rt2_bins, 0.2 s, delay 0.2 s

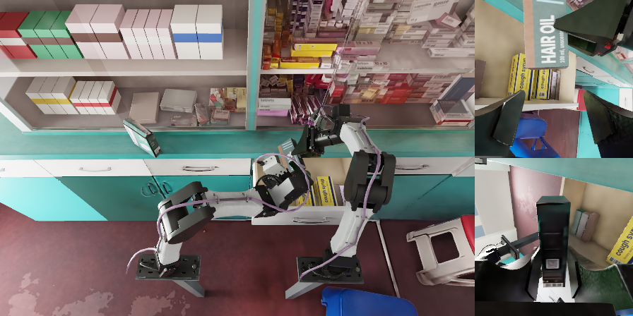R 394 -182 320, 23 70 -67, 13 -71 -70, 36. L 280 -165 334, 84 -32 -44, 11 -70 71, 87. Camera -165 26 1185, 53 2 -85, 2 -100 -1

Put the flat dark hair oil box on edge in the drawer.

0 124 129 114 112 128 126 170 127 148 134 131 129 134 0
